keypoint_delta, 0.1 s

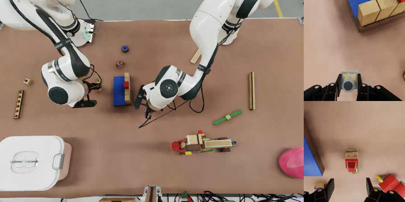R -364 823 409, -3 84 54, -100 1 -7, 63. L -39 857 265, -26 96 7, 29 1 96, 31. Camera 933, -2 94 35, 100 2 0

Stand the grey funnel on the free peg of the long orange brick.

R500500500504500500495500500 L532475525492500469512501527
